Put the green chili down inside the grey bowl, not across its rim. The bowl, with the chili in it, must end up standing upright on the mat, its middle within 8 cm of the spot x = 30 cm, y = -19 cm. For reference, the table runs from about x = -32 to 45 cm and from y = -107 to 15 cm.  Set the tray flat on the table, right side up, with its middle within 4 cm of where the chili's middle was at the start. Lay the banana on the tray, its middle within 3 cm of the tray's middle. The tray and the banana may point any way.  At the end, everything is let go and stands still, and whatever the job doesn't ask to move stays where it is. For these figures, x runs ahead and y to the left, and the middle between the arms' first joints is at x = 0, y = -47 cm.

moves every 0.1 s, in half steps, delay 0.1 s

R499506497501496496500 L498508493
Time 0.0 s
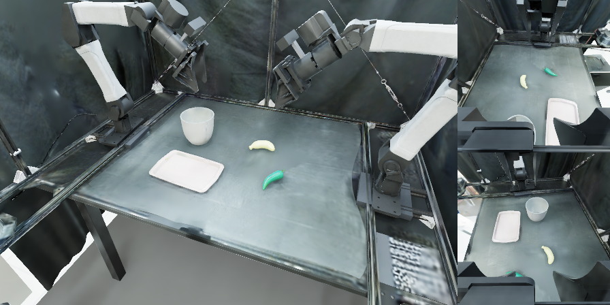C537 R536592431434567534547500589073 L477589454572565477470500405074

R497512495502492492500 L494514486
R495528488503480484500 L488534471
R495544482503470476500 L479554460
R491560474504460466500 L471576451501496504493
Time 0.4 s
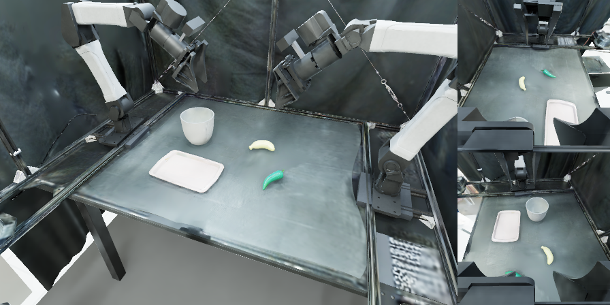C537 R536593432434567534543497590073 L476590449573563475468500405074

R492574464502454459500 L473582452501494504493
R498580460502450454500 L476580451501492504494
R504582459502450454500 L479574452502492507500
R509580459502448453500 L480572450503492511494
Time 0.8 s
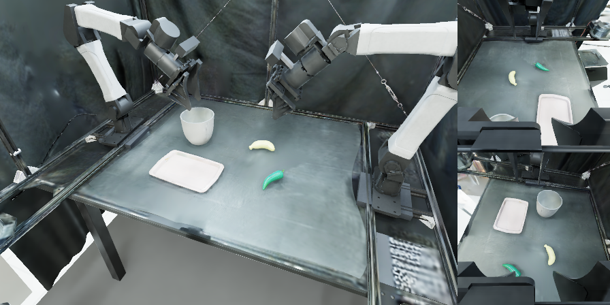C537 R533601428439576524523488597073 L471601440571566474466500406062

R509580459502448453500 L482580450507494517500
R511578459502448453494 L478598451511496524495
R512578460502450453494 L473606454514498529500
R514578460502450453500 L468606454513498531495
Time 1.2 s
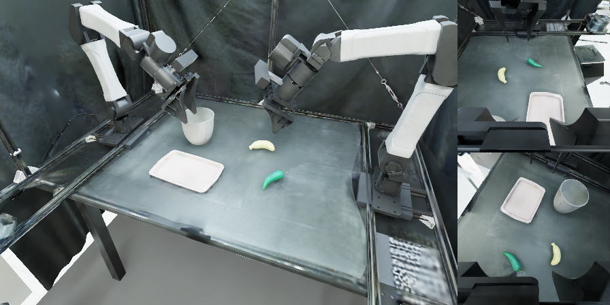C537 R531610424450585514498483599064 L468609430566571474464500407055

R514576462502450453500 L466600454514500529500
R516576463502450453500 L467594452514500529495
R517574466502450453500 L467586450514500528500
R519574466504450453500 L471578451513500527495
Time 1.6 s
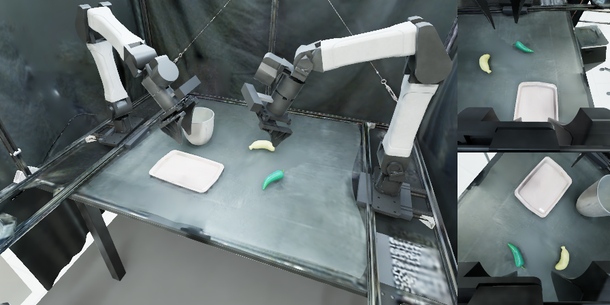C537 R530618420461592507476483596066 L464620423556579476461500408050

R518572468505450451500 L469576453513500527500
R520570471507452452496 L466574460513500527495
R520564475505456456500 L465572466513502527500
R524552482506464462500 L465562479511502524500
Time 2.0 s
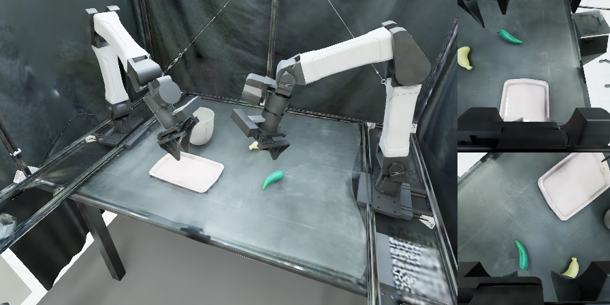C537 R528628414478597501450487586059 L462630413548585478459500409043

R527546487505470464500 L465556485512502523500
R524542489506472466500 L466550487512502523500
R523540488506474468500 L466548487510502522500
R524540489506476468500 L467546492511502520500
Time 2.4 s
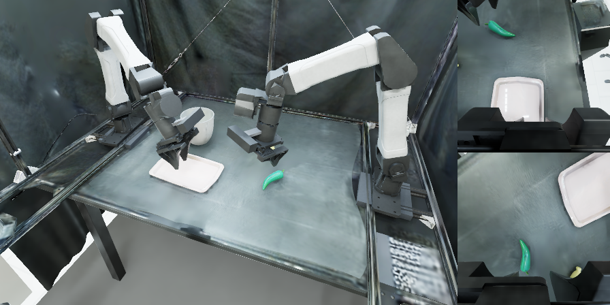C537 R528632412487599501439491578061 L461634409544587479458499409043

R526534491505480472500 L466542500511500520500
R525532493505482472500 L466540500511500518500
R525532493505482472500 L469540499511500518500
R524532491503482471500 L469542499511502518500
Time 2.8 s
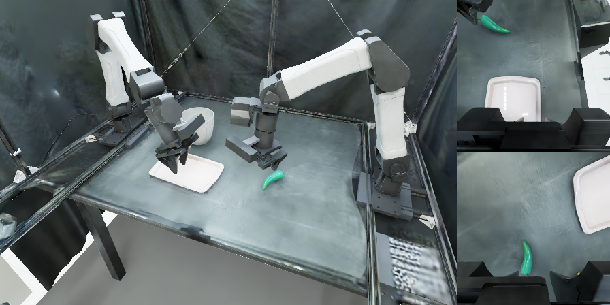C537 R527635411492600502433493573061 L460636407541589479457499410043

R526532491502484473500 L468540501511502518500
R529526494503488478500 L469538507509500518500
R528520496502490480500 L470532509510500516500
R528518498502492482500 L474530511510500516500
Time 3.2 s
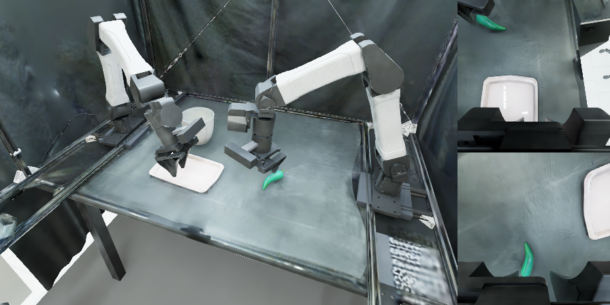C537 R527636411495600502429495570061 L460637406540589480457499410043

R528518498502494482500 L474530511510500514500
R528518498502494482500 L474530511510500514500
R524516497501496484500 L476528511508500513500
R518512497502496488500 L482518509506500508500
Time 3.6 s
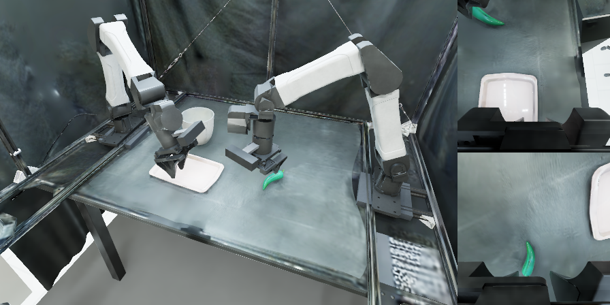C537 R529638411501600503428499569061 L458640406536592482457500410043

R509506499500498494500 L492508506
L497504503
hold
hold
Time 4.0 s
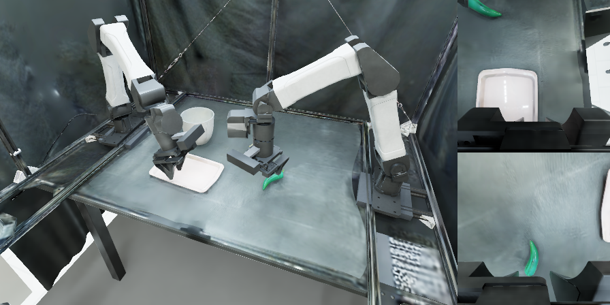C537 R530638410503600503427501568061 L457641407534592483457500410043

hold
R497504501499506502500 L497512501
R499506502499512502500 L497522501
R500520500499520502500 L496544501
R503536499499526502500 L497560497500502500500
R501554498499524502500 L502560492
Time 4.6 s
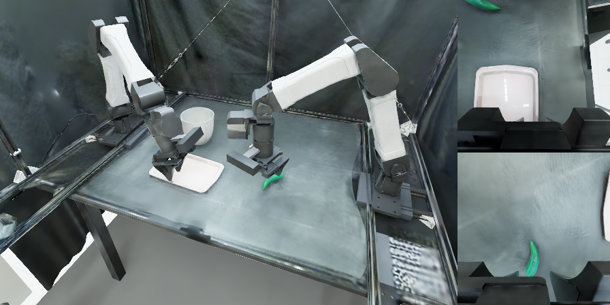C537 R531640410505600503429502571061 L455646408532593485457501410043

R498570499501518504500 L506548487495502496500
R497566501501514504500 L512526483492502493500
R496556501501512504500 L514510481490502493500
R491534503500510508500 L514510481490502493500
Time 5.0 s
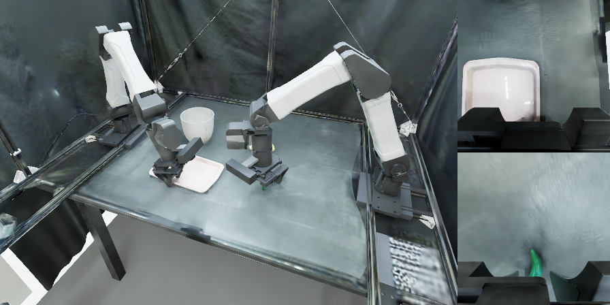C537 R532648409507600503433503574061 L454651409531594487456502410043

R491522503500508508500 L514510481490502493500
R495516503500508506500 L514510481490502493500
R499514502501508504500 L514510481490502493500
R501514503501508504500 L514510481490502493500
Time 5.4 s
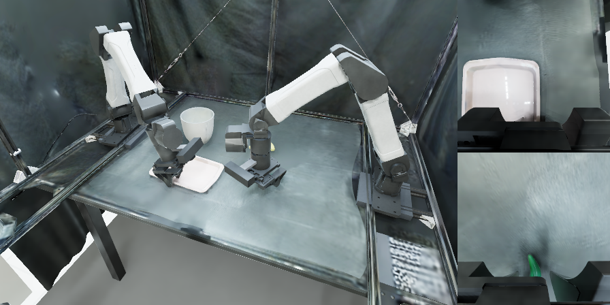C537 R531649410505600503433501574061 L454651409531594487456502410043

R501514503501508504500 L514510481490502493500
R501510503499506502500 L514510481490502493465
R499506504 L514512481490502493465
R497502503499502502460 L510510474487502496477
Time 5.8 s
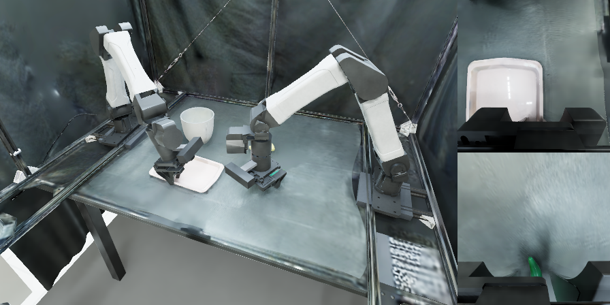C537 R531651409505600503435501576061 L454651410533594489456505411019

R499504502499502502460 L510508476486500498489
R500502500500500500460 L510508482490498497500
R505502497499500497474 L509508484492498498500
R505500497499498497483 L514496483500498494492
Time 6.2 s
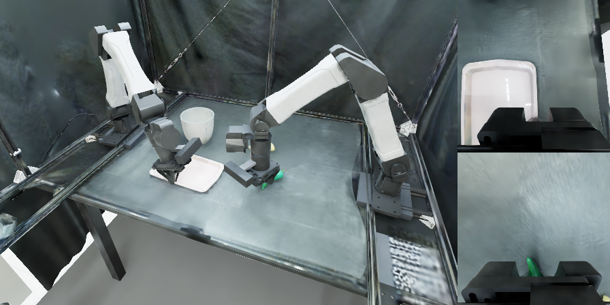C537 R530651410503600503436499577018 L454651408533594487455503411008

R505496497499498497483 L519484481507498490492
R505472497499498497483 L524464476520498483492
R505448497 L527444473532498477492
R499414504499504504490 L532428478541498471492
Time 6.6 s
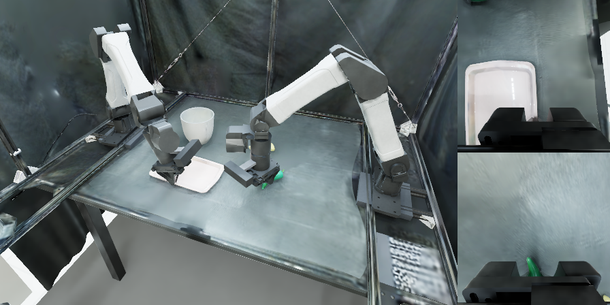C537 R531651410504600503436500577018 L455648404536593493454511412006

R488380511499508510490 L531426493547496469493
R470362522499518523490 L532436512551496470495
R461358530498524533490 L533446523555494473500
R469378524497522530490 L530458530549496478500
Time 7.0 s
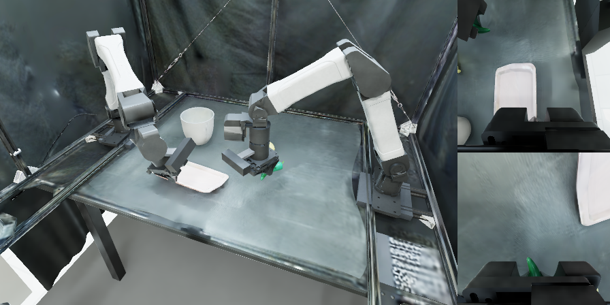C537 R527639414498600504441496581018 L458638397547588508456532416004

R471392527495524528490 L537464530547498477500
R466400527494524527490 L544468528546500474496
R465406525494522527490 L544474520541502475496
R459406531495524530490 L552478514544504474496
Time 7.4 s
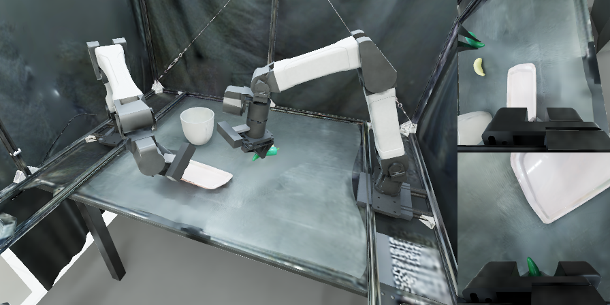C537 R522629420486599504453490588018 L463636398554580525459551424002

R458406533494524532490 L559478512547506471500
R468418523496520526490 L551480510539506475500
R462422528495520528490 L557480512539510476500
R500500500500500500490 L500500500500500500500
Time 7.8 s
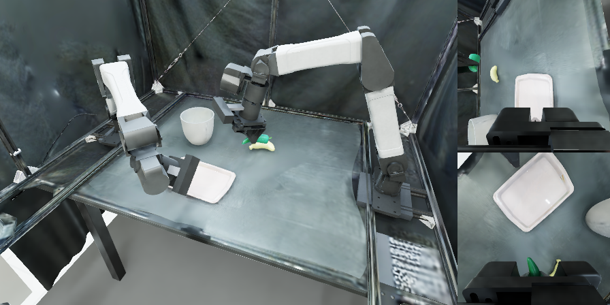C537 R516621426475597505466486593018 L470637398562569536464566434000

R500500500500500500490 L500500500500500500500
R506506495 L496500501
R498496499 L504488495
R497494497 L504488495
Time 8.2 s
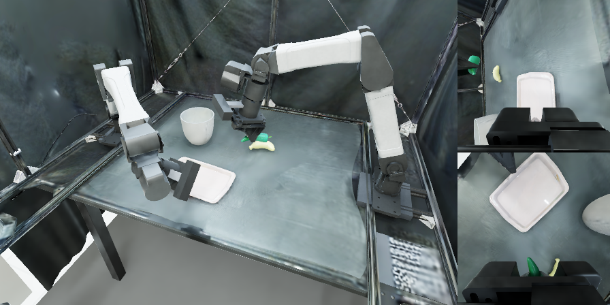C537 R516621427475597505467486593018 L469638399561569538463567436000

R497494497 L504488495
R489490503501500504490 L502488494490500499514
R482486509500504508490 L502486492485500502506
R463478526499512516490 L499486491472500508509
R445468543499518525490 L498478487458498512500
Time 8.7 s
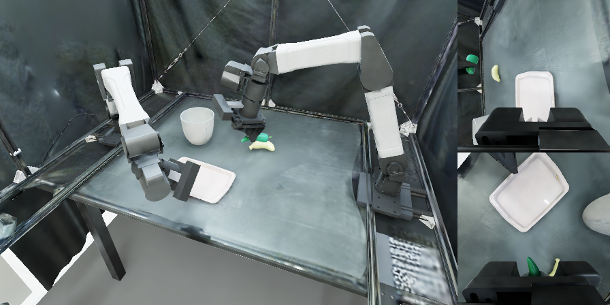C537 R516622427475597505468487594017 L468640399560571537462565435003

R426456556498524533490 L498472480448498517515
R418446560498526539490 L507470477442498518506
R415442557498528541490 L510480476440500519513
R416442554496528541490 L505490476441502521507
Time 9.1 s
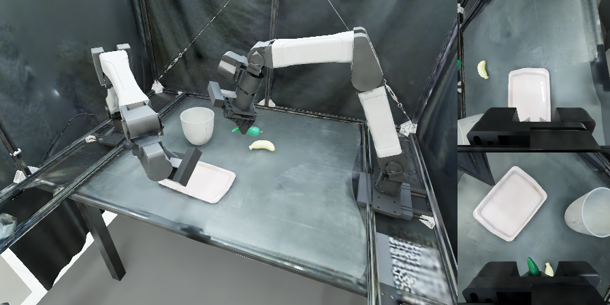C537 R507618437463592510483483597017 L466637399551583521459545421020

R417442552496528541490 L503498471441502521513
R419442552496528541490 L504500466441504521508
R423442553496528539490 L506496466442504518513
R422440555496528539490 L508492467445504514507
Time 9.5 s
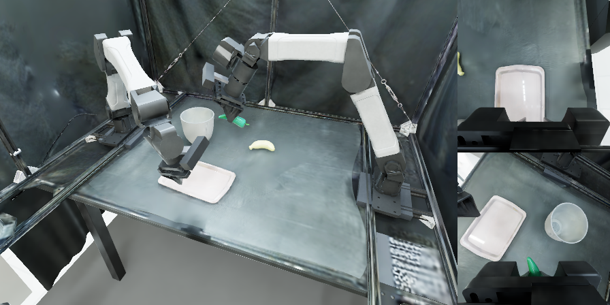C537 R497612445450585516501483598017 L464639398539592501457519412037

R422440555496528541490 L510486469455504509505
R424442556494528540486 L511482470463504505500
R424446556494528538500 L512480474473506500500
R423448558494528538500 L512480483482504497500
